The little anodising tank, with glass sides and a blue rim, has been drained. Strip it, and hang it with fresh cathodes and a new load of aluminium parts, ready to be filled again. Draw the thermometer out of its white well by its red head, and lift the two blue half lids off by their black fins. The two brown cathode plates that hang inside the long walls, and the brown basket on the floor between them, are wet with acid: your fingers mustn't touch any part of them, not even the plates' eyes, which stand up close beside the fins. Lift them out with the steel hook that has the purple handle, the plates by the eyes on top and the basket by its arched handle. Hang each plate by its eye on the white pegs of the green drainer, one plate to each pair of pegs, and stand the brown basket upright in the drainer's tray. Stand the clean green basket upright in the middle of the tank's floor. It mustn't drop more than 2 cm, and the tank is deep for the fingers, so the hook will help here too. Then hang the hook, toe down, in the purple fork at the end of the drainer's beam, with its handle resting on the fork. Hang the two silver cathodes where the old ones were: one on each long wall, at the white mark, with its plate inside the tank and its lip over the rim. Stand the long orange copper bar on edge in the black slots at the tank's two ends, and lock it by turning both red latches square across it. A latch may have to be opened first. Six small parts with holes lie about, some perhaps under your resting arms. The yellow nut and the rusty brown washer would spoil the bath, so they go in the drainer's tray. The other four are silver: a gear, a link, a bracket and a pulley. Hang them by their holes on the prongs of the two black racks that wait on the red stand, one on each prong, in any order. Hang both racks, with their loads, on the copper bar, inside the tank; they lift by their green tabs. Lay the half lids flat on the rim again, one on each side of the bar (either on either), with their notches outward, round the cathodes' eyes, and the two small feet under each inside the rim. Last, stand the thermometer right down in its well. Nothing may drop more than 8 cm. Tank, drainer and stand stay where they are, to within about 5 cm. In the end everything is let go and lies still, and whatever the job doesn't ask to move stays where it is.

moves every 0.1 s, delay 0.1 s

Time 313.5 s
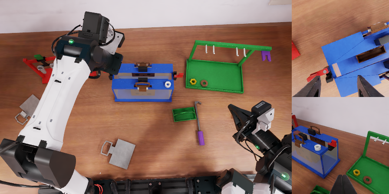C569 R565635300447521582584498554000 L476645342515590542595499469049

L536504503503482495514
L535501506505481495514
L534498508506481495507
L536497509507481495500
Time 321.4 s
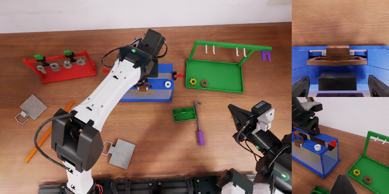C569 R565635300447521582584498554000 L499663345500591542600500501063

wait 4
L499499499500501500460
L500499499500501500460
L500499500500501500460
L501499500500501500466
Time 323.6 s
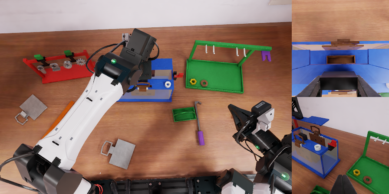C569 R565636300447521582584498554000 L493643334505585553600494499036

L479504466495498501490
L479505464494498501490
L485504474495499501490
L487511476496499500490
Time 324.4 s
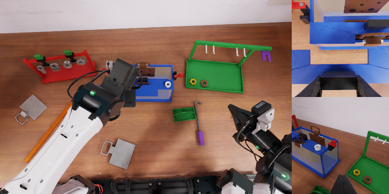C569 R565636300447521582584498554000 L481650312502589545600498500036

L492541486497499500490
L494533490496499501490
L495532492497500501490
L497534496
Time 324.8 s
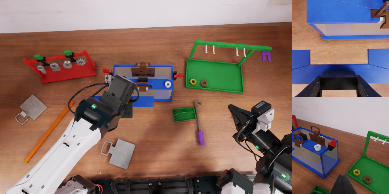C569 R565636300447521582584498554000 L479661308501590544600499500036

L495543493
L495534493496500501490
L495534493496500502490
L497537496497500501490
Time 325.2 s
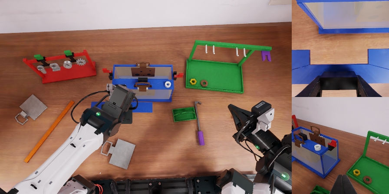C569 R565636300447521582584498554000 L478672306501590544600499500036

L495546493495500502490
L494541492493500503490
L495539493494500503490
L496535497496500502490
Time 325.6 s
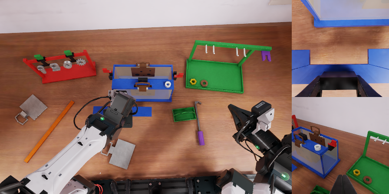C569 R565636300447521582584498554000 L478683305501590543600499500036

L496535496495500502490
L495531495495500503490
L496526496496500502490
L496523497496500502490
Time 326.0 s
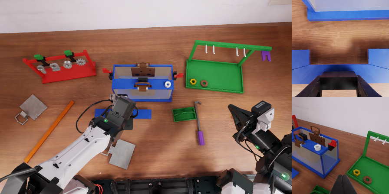C569 R565636300447521582584498554000 L477691304501590543600499499036

L496521497496500502490
L496519497496500502490
L496509498498499501490
L497501500500499500490
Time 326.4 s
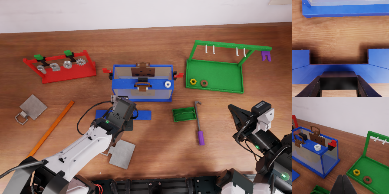C569 R565636300447521582584498554000 L477694304501591542600500499036

L497500501
L497501501
L497502501
L497503501
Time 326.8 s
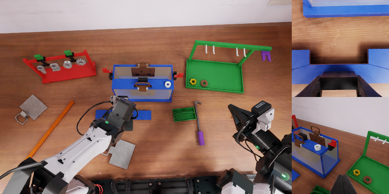C569 R565636300447521582584498554000 L477693304501590543600499499036

L497503501
L497503501
L498503501
L497503501
L498503501
L498503501
L497503501
L497503501
L498503501
L498503501499499500516
L498503501499499500516
L498503501499499500514
L498503501
L498503501
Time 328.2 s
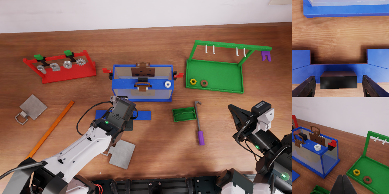C569 R565636300447521582584498554000 L477693304501590543600499500050

L498503500
L503486502502499499500
L507469505504499498500
L508452504504499498500
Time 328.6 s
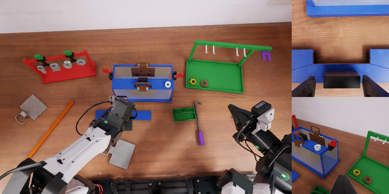C569 R565636300447521582584498554000 L476692303500591541600500500050

L511439507506499497500
L516438515503499497505
L520441523500499497505
L524442532499500496507
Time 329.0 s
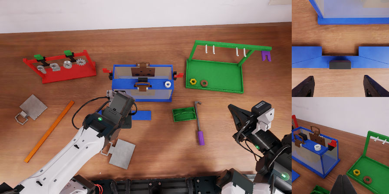C569 R565636300447521582584498554000 L478673305501591542600499501055

L526447533498502497505
L527448533497503497506
L527449534497502496500
L528450537497502496507
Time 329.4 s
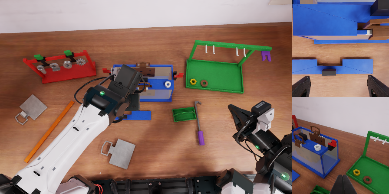C569 R565636300447521582584498554000 L486655315503592538600497500063

L528453538497502496505
L528464538497502496507
L527475537497502496505
L519488526497502497500
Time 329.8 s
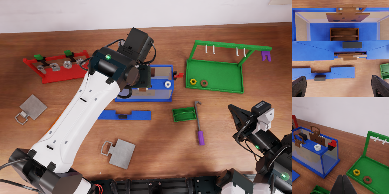C569 R565636300447521582584498554000 L494640327506594535600494499072

L517506523496502498500
L516517521495501499500
L514519517496501499500
L509523510494501501500
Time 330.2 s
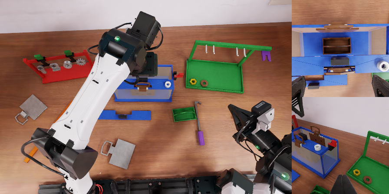C569 R565636300447521582584498554000 L498643334507595532600493499072

L506520506494501501500
L505519506494501502500
L503517505495501502500
L503514504496501501500
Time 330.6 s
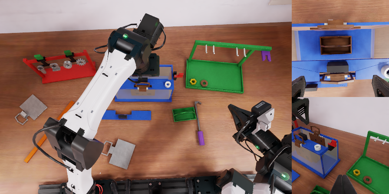C569 R565636300447521582584498554000 L499649335506596526600495499072

L502512503496500501500
L502513503496500501500
L503515503496500502500
L502512503496500501500
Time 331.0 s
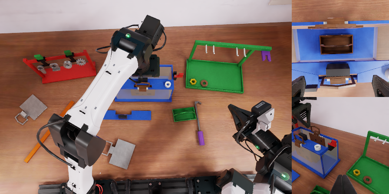C569 R565636300447521582584498554000 L499651335505597524600495499072

L502509500497500501500
L501507497
L501506497
L501506497
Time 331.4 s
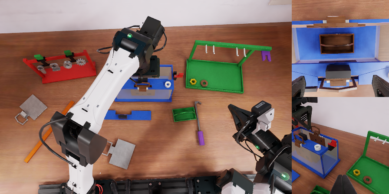C569 R565636300447521582584498554000 L499653335504597522600496499072

L502503498
L502502498
L502502498
L502502498
L502502498
L502502498
L502502499
L502501499
L502501499
L502501499
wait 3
L501505500498501501500
L500510500497501501500
L499515501496501501500
L500519501495501502500
L500521501494501503500
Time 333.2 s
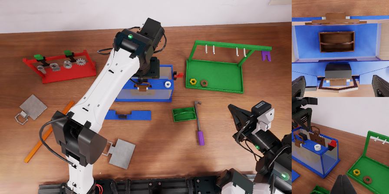C569 R565636300447521582584499554000 L499655335504598521600496499072

L499520501495501503500
L499518501495501503500
L498516501496501502500
L499517501495501502500
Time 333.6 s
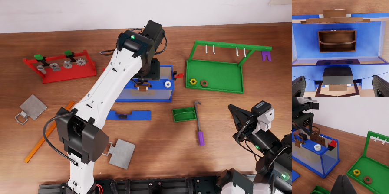C569 R565636300447521582584499554000 L499658335503598518600498499072

L498516501495501502500
L499514501496500503500
L499510501498500502500
L499507501
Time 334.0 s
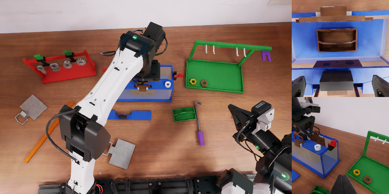C569 R565636300447521582584499554000 L499661334502599515600498499072

L499506501
L499506501
L499506501
L499506500
L499506500
L499506500
L499506501
L499506500
L499506501
L499506500
L500506500
L500506500
L499506501
L498506501499501502500
L498506501
L498506501
L498506501
L498506501
L498506501
L498506501
L498506501
L498505501
L498504501
L498502501
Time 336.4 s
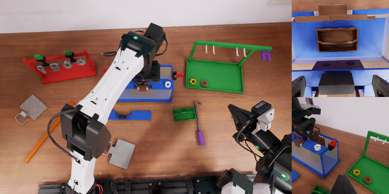C569 R565636300447521582584499554000 L499662334501599514600499498072

L498500501
L498500501
L498500501
L498500501
L498500501
L498500501
L498500501
L498500501
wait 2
L498500501500499501460
L499500501500499501460
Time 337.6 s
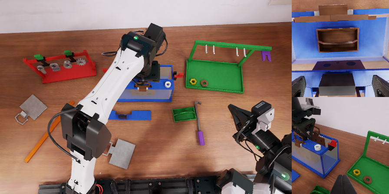C569 R565636300447521582584499554000 L499662335501599514600500498051

L499500501500499500460
L499499501500500500465
L499500501500500500466
L499500501500500500466
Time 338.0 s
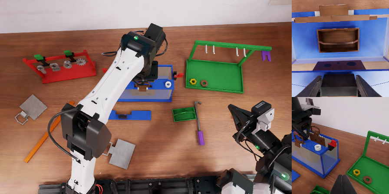C569 R565636300447521582584499554000 L499662335500599514600500498036

L500481499505499497490
L502463498510498495490
L501453497512498493490
L501444496514498492490
L501439496516499491490
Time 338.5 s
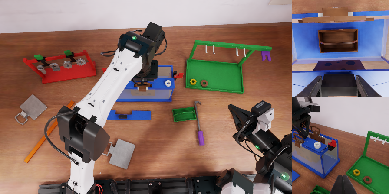C569 R565636300447521582584499554000 L499656335503598520600497499036

L501440496516499491490
L492449490513496492490
L483457485511494493490
L475469476507492495490
